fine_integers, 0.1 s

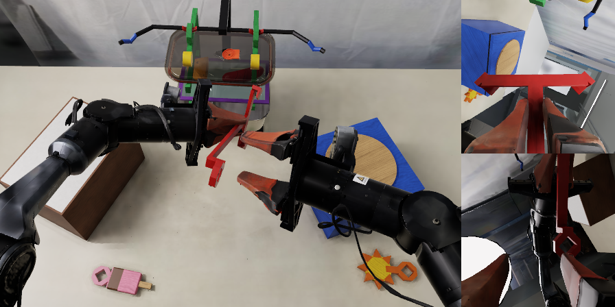R 245 -47 380, 47 86 -19, -47 6 -88, 59. L 374 -30 273, 19 -95 -26, 37 -18 91, 16. Camera -20 -20 849, 50 0 -86, 1 -100 0
24525,-4701,37953,-15614,8093,-326,5868,37378,-2989,27337,17750,4828,-1004,1572

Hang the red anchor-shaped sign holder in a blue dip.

24520,-4681,37971,-15615,8093,-329,6015,38226,-2567,29176,17198,5487,-1028,44
